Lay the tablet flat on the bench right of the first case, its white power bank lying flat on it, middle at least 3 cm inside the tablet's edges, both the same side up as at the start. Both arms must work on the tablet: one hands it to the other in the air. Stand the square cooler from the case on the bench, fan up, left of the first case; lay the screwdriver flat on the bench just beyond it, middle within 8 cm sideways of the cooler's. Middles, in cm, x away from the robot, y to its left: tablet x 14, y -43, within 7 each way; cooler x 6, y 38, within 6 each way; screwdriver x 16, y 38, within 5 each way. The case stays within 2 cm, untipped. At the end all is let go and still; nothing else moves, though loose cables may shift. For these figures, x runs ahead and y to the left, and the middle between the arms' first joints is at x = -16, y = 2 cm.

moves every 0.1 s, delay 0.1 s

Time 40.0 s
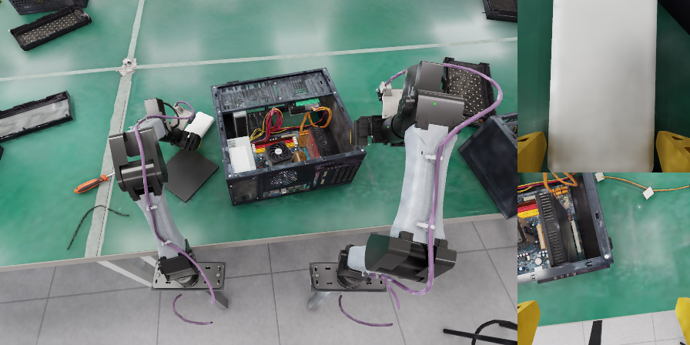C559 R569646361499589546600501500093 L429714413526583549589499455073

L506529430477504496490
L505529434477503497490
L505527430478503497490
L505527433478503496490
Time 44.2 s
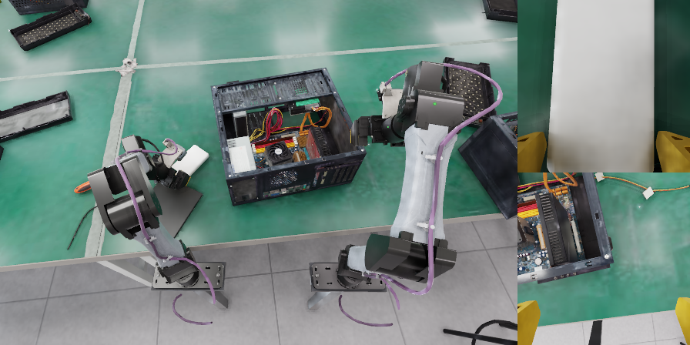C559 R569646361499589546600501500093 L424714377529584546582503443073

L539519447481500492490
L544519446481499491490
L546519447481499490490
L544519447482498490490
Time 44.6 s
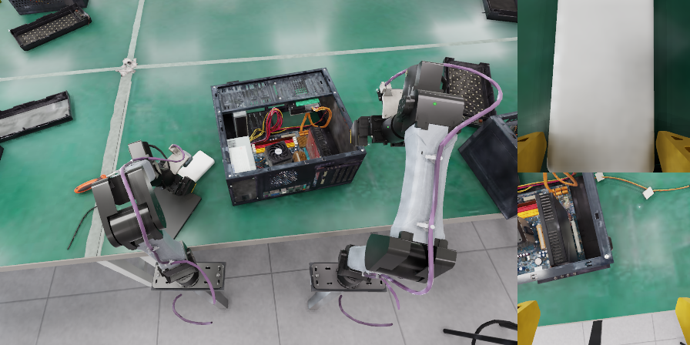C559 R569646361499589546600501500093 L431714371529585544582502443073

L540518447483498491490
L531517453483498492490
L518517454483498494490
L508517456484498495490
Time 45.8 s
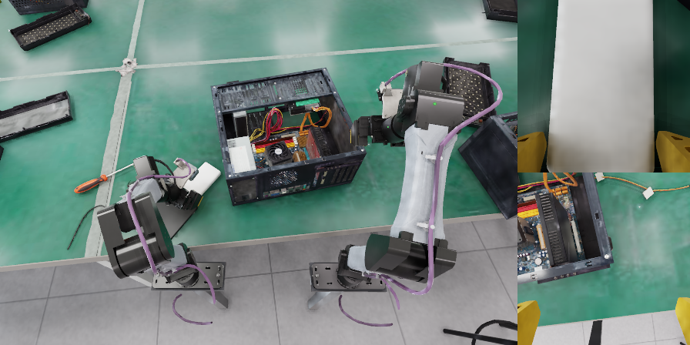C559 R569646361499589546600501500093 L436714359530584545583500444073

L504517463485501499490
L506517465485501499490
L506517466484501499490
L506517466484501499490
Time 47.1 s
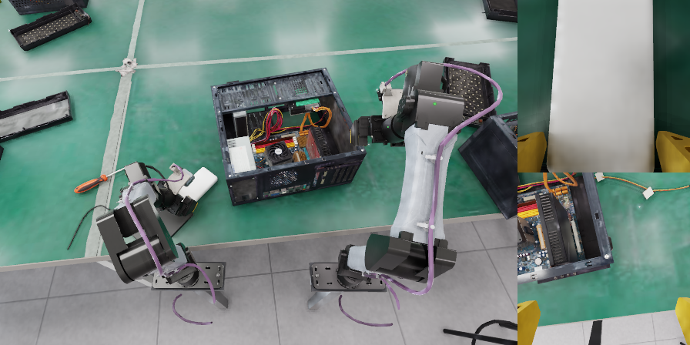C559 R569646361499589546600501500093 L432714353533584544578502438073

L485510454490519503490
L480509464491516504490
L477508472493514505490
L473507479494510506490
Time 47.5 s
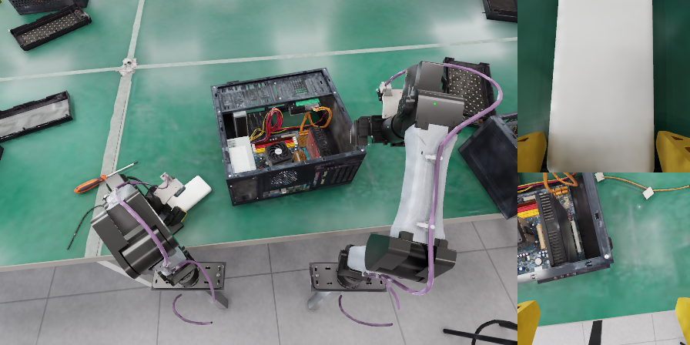C559 R569646361499589546600501500093 L426714347535584541572504431073

L471507484495507507490
L477507487495506507490
L476506490495503507490
L475506492495501507490
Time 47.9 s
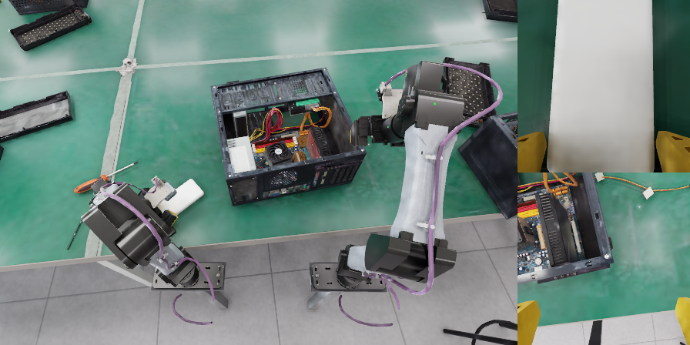C559 R569646361499589546600501500093 L420714345536584541569506428073

L473506494496500507490
L475505495496500507490
L476505496496499507490
L477505497496499507490
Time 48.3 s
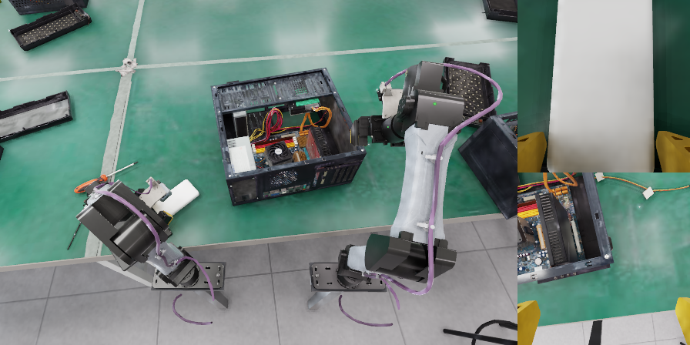C559 R569646361499589546600501500093 L416714344535584542570506429073

L476505497497498507490
L476505498497498507490
L475504498497498507490
L477504499497498506490
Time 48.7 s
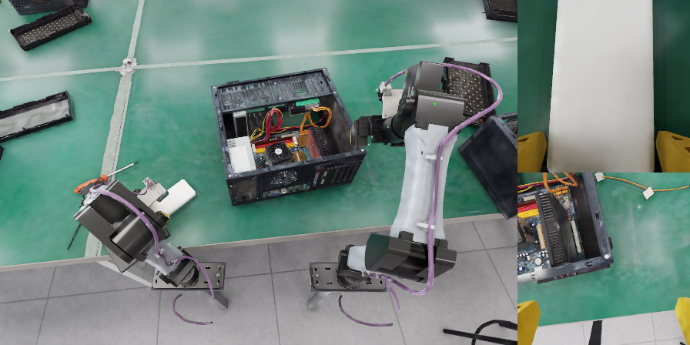C559 R569646361499589546600501500093 L414714344534584543571507430073

L479504499497498506490
L482504499497499506490
L483505499497499506490
L484505499497499506490
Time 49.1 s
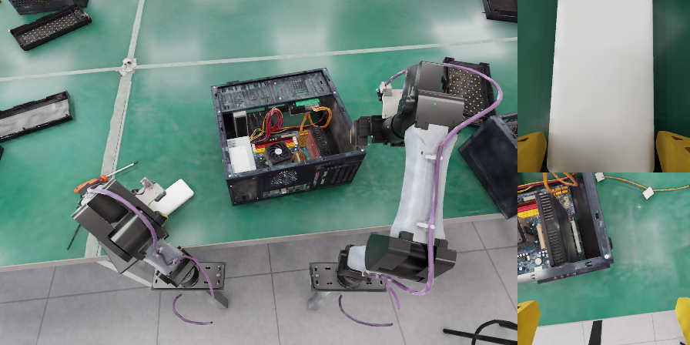C559 R569646361499589546600501500093 L412714344533584543572507431073

L484505499497499506490
L484505499497499506490
L484505499497499506490
L484505499497499506490
L484504499497499506490
L485504499497499506490
L485504499497499506490
L490493500498500505490
L495482502499500503490
L498472498499495501490
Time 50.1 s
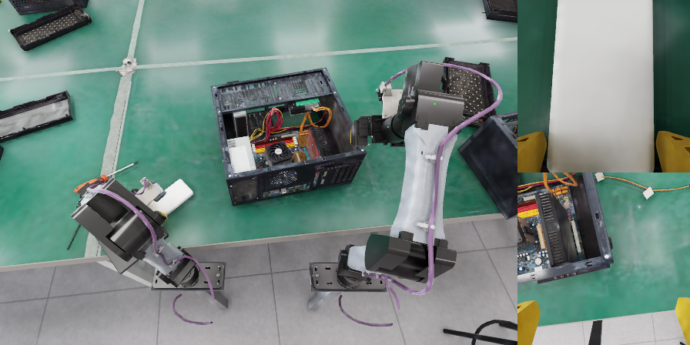C559 R569646361499589546600501500093 L412713344532584543572507431073

L504463495501490498490
L506468487501483495490
L510477482501478490490
L512487479501475486490
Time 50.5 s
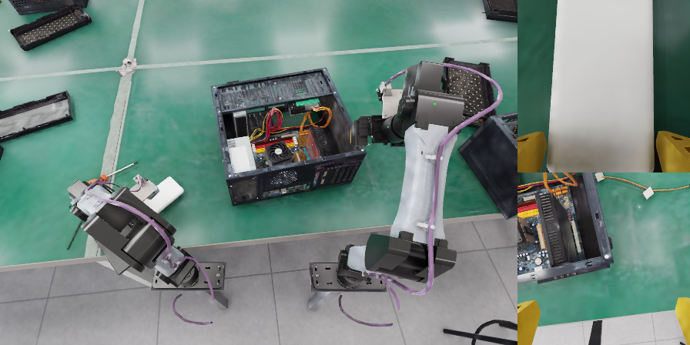C559 R569646361499589546600501500093 L405706342518587546577516438073

L516495477501474484490
L516496479502473485490
L514494482503473486490
L512493484504473487490
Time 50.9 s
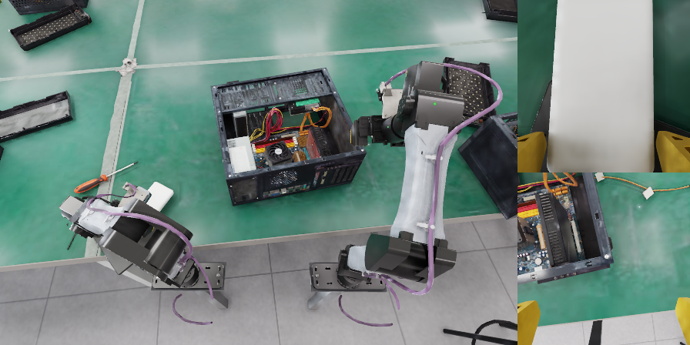C559 R569646361499589546600501500093 L403706334508587549591514461073

L510494486505474488490
L510495486505474488490
L509495487506474489490
L507495488506473490490
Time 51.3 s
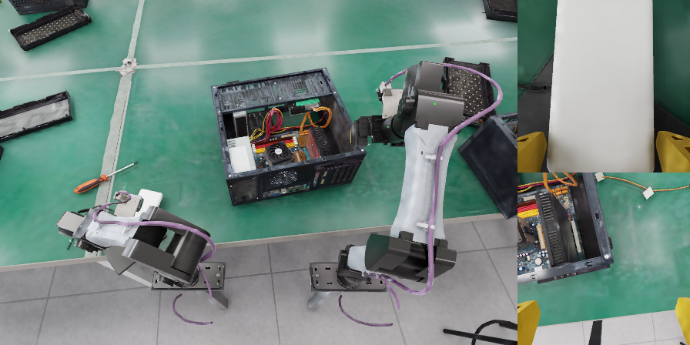C559 R569646361499589546600501500093 L401705326496587550599511487073

L506495488507474491490
L506496489507474491490
L505497488507474491490
L504497489507474491490
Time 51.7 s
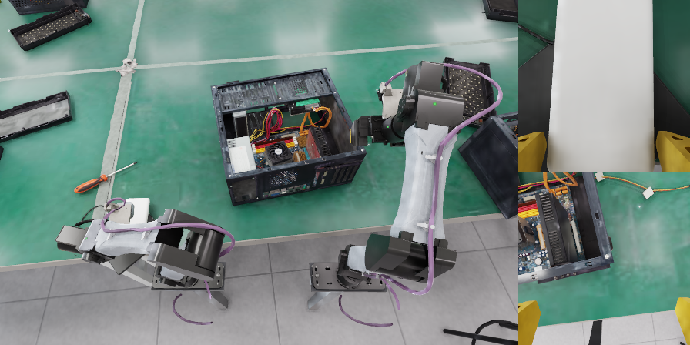C559 R569646361499589546600501500093 L399705319484586548598510515073

L503497489508474492490
L502497489508474493490
L502497489508474494490
L500496489508474495490
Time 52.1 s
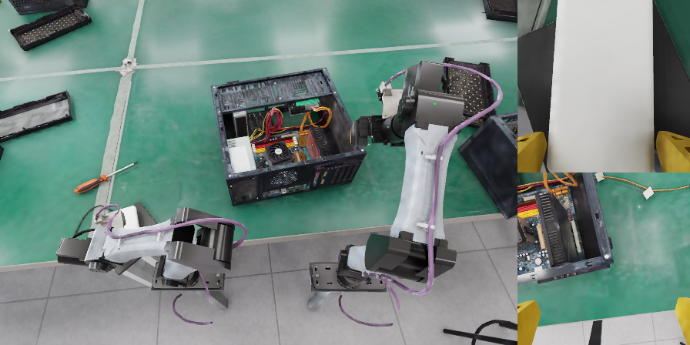C559 R569646361499589546600501500093 L397705312474587543591507542073

L498496489508474495490
L498502490508477496490
L498507493507480496490
L499506499507486498490
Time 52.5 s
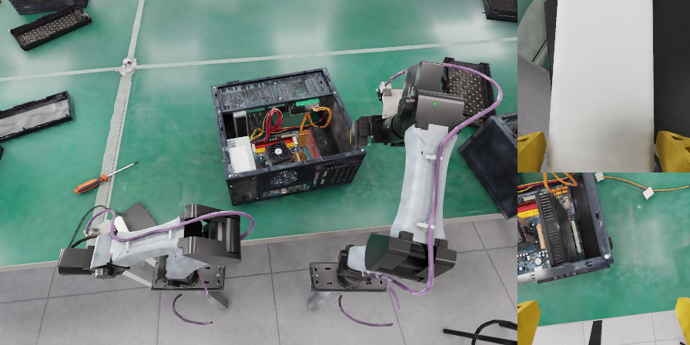C559 R569646361499589546600501500093 L396706305466587535577504564073

L497504504507492500490
L495503507507496503490
L495504508507498503490
L496504509506499503490
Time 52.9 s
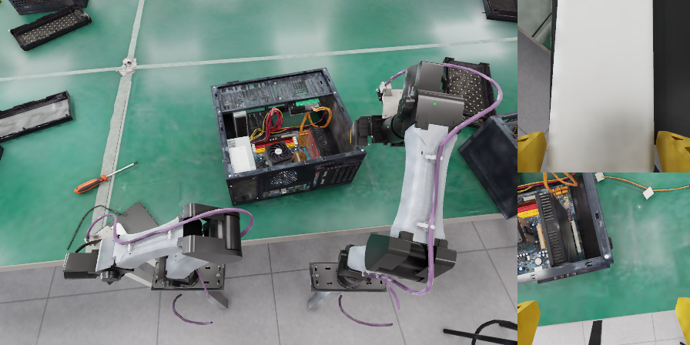C559 R569646361499589546600501500093 L397709303466588533571502570073

L497503509506499502490
L499505509506499501490
L500507508506500500490
L501508508506500499490
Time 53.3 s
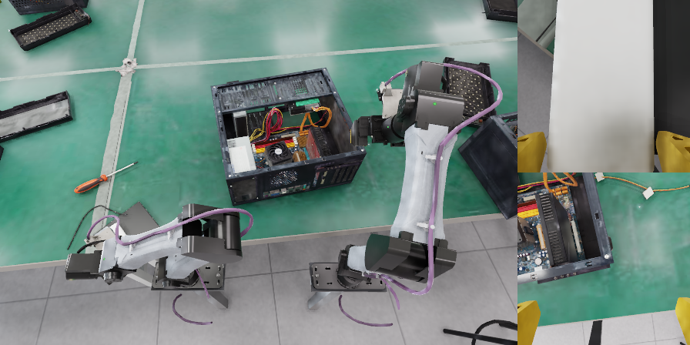C559 R569646361499589546600501500093 L395710303462586533571504571073

L503506508505500499490
L503504508505500499490
L505504508505500498520
L506504507504500497520
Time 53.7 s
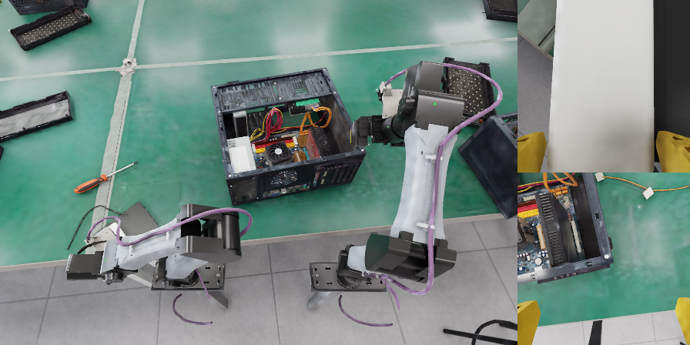C559 R569646361499589546600501500093 L394711303461585534571504571074

L506504507504500497518
L507504507504500496500
L507504507504500496500
L507504507505500496500
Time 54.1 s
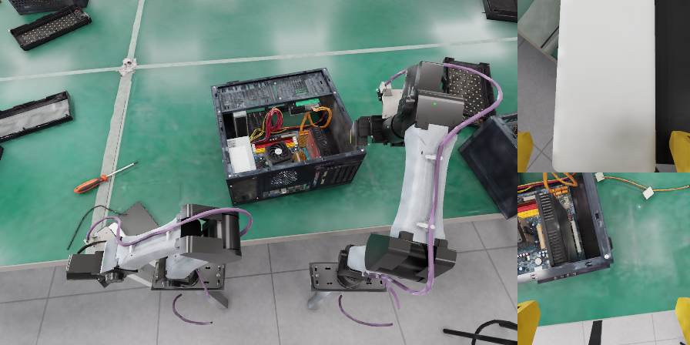C559 R569646361499589546600501500093 L394711303460585534570505571092

L507504507504500497500
L507504508504500497500
L507504507504500496500
L508505507505500496500
L508505507505499496500
L508504508505500496500
L509504508505500496500
L509505508505500495500
L509504508505500496500
L509505508505500495500
L509504508505500496500
L509505508505500495500
L509505508505500496500
L509505508505500495500
L509505508505500496500
L509505508505500495500
L509504508505500496500
L509505508505500495500
L509504508505500496500
L509505508505500495500
L509504508505500496500
L509505508505500495500
L509504508505500496500
L509505508505500495500
L509505508505500496500
L509505508505500495500
L509504508505500496500
L510490506505500495500
L511474505505500496500
L515464502508498491472
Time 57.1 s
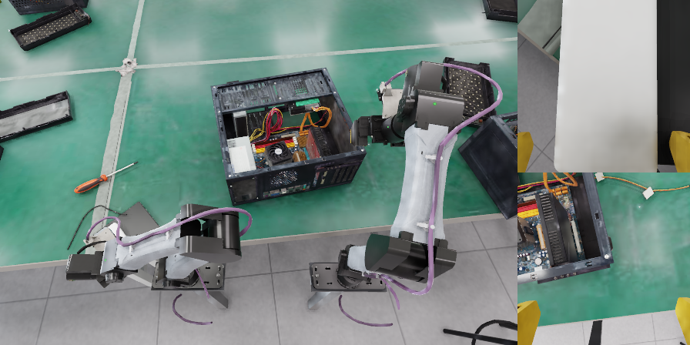C559 R569646361499589546600501500093 L393710303460585533570505571092

L517458500511496487472
L524475501516495480487
L530490505520496476500
L531501509524496473500
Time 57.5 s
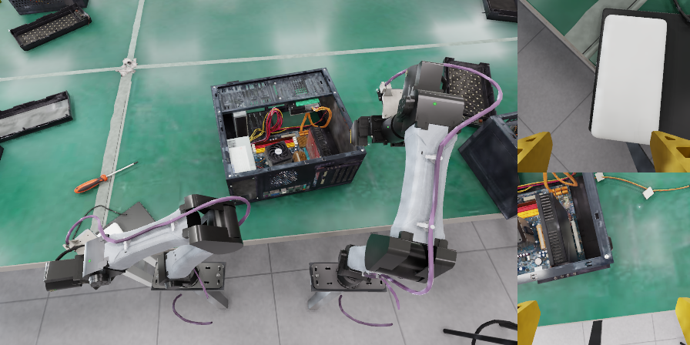C559 R569646361499589546600501500093 L392698297459585532563500578065

L527498512526496476500
L521493513527495480500
L518490514527494482500
L516488515528493482500
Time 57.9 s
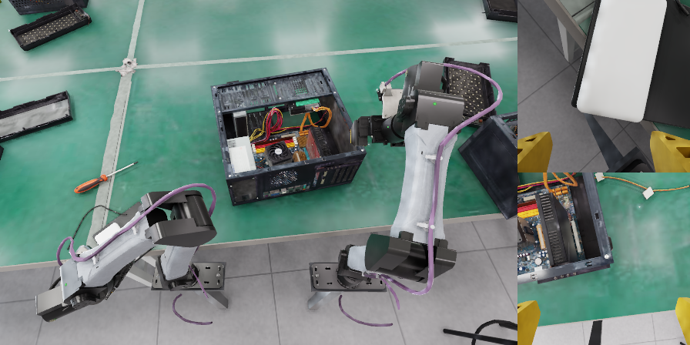C559 R569646361499589546600501500093 L397702293476586546550470581065

L514487515529493483500
L512486515530492484500
L510485515531491484500
L509483515532490484500
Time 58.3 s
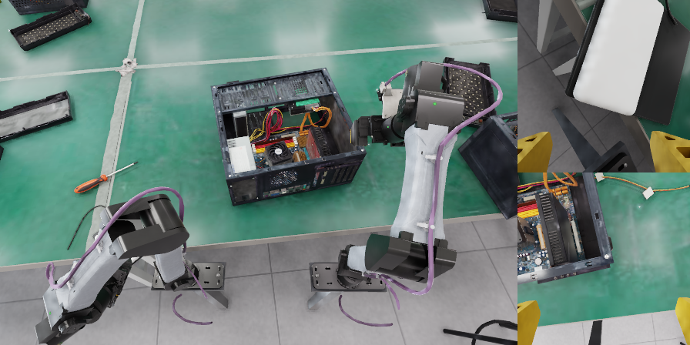C559 R569646361499589546600501500093 L398703291483578560536448578065

L507481514532489484500
L506481513532488485500
L504480512532488486500
L503480511533487486500
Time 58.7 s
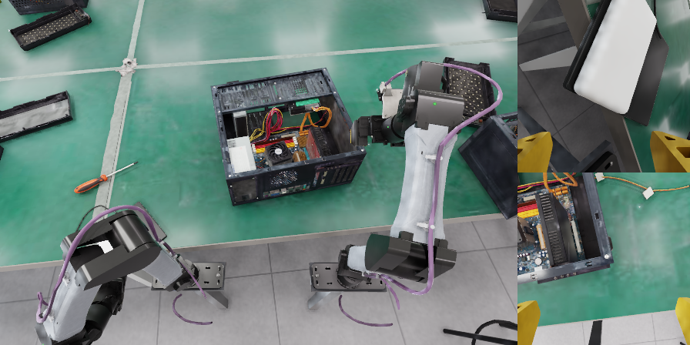C559 R569646361499589546600501500093 L399704289484568572522432570065

L501479510533487486500
L500479509534486486500
L499477508534486486500
L500487510534487487500
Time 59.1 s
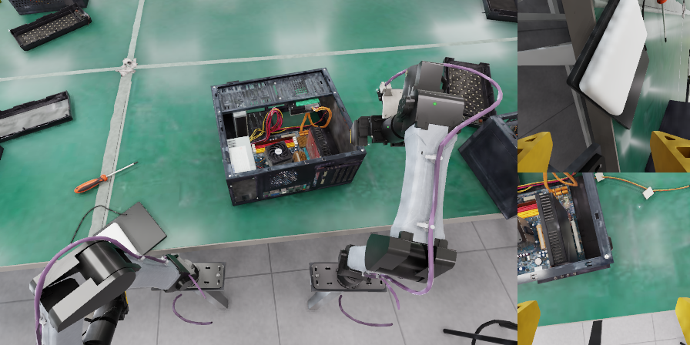C559 R569646361499589546600501500093 L399706287481553583507417555065

L500495511533489489500
L500496512530492492500
L499495511524494495500
L498493509519495498500
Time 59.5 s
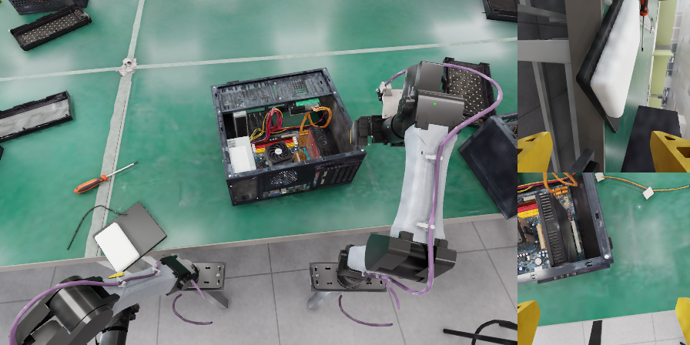C559 R569646361499589546600501500093 L400711288479535591497406535065

L497492508517495498500
L497493508515495498500
L497492507514495498500
L496492506513496498500
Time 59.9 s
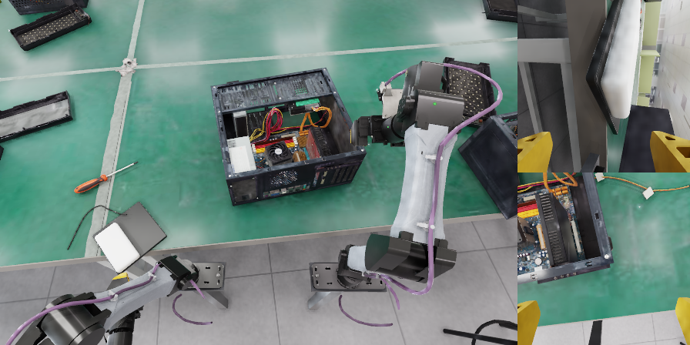C559 R569646361499589546600501500093 L401715289478527594499404527065

L496492506513496497500
L496492506513496497500
L497491507513495496500
L497488506512495496500
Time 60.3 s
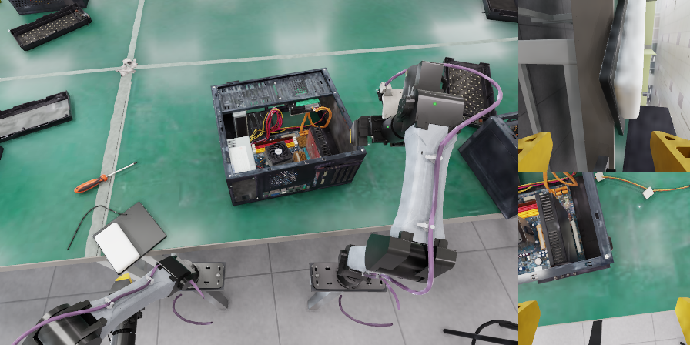C559 R569646361499589546600501500093 L401718289478524595500403525065

L497485506511495496500
L496483505511495495500
L496483506511496495500
L496482506511496495500
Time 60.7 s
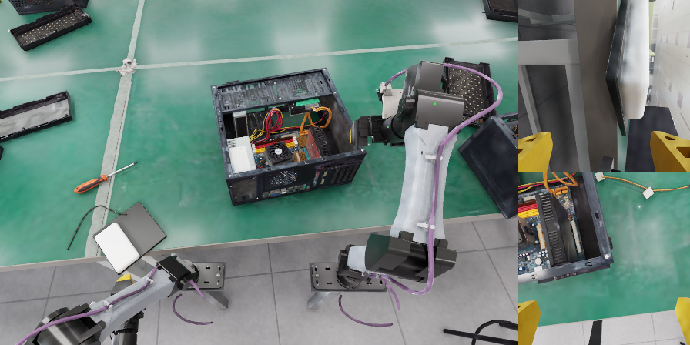C559 R569646361499589546600501500093 L401719289478524595501403525065

L497482506511496494500
L497482507511496494500
L497482507511496494500
L497482507511496494500
L497482507511496494500
L497482507511496494500
L498482506511496494500
L500483506511497494500
L502484506510498494500
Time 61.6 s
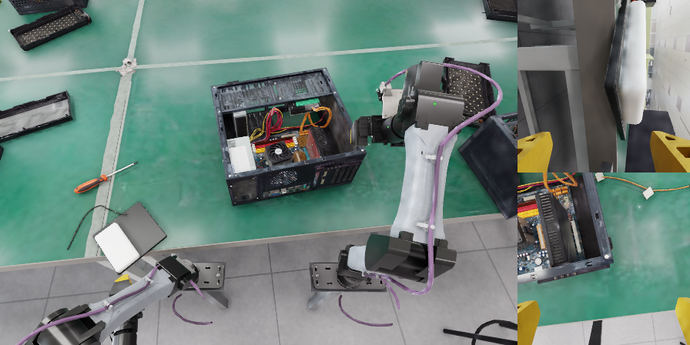C559 R569646361499589546600501500093 L399718289475522594501403524065

L502484506509499494500
L503484506509500494500
L503484506509500494500
L503484506509500494500
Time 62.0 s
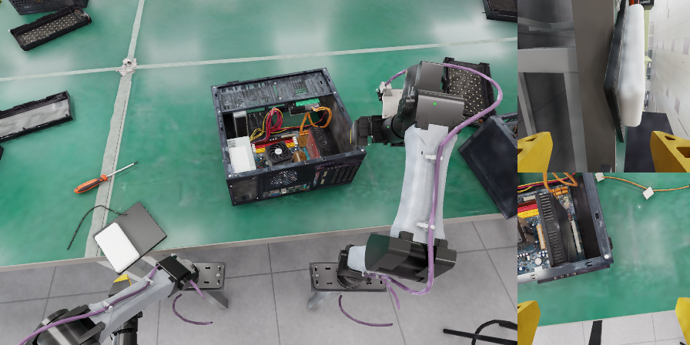C559 R569646361499589546600501500093 L399718289473521594501403523065

L503485506509500494500
L504485506509500494500
L504485505508500494500
L504484505508500494500
L504484506508500494500
L504484506508500494500
L504485506508500494500
L499482511512503493500
L494480517515505493500
L488479524518507493500
L485478526519507493500
L488478520516504493500
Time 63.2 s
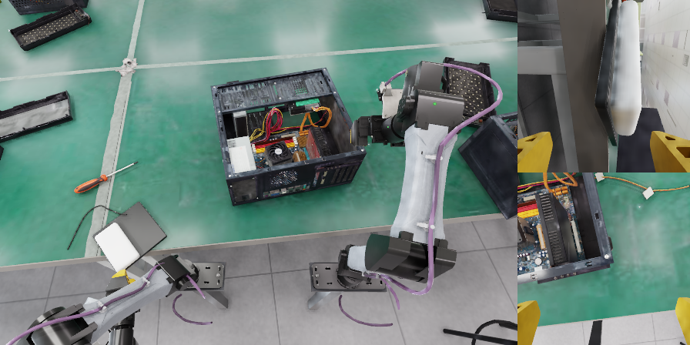C559 R569646361499589546600501500093 L397717293480514597501401515065

L492479517513501493500
L494480516511499494500
L496483516510499494500
L499485516510500493500
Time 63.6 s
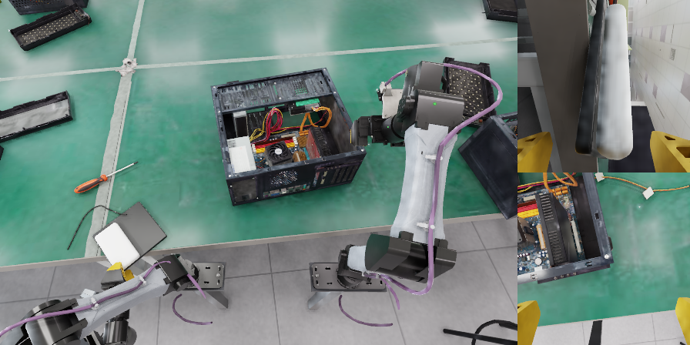C559 R569646361499589546600501500093 L393716299483508598502400508065

L500485514509500492500
L501485513509500492500
L501486513508500492500
L501486513508500492500
